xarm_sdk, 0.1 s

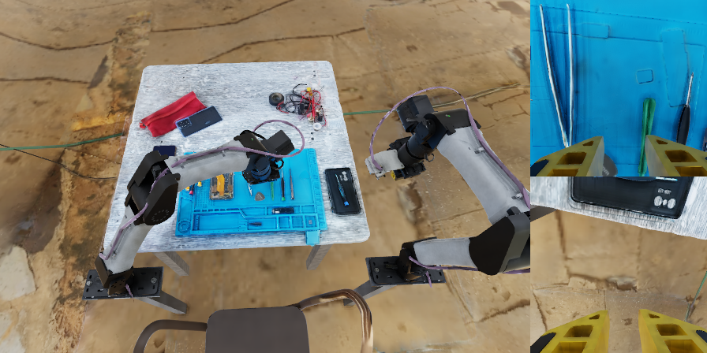R 235 -361 175, 16 2 -99, 96 24 16, 19. L 296 -4 58, 30 -8 -95, 10 -99 11, 27. Camera -170 13 876, 49 -3 -87, -5 -100 0
right.set_servo_cartesian([235.4, -360.8, 175.4, 170.8, 0.9, 103.8])
right.set_gripper_position(170)
left.set_servo_cartesian([295.8, -4.1, 57.6, 173.1, -16.8, 7.5])
left.set_gripper_position(243)

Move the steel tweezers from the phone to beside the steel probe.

left.set_servo_cartesian([301.1, 18.7, 65.1, 174.1, -17.9, 7.3])
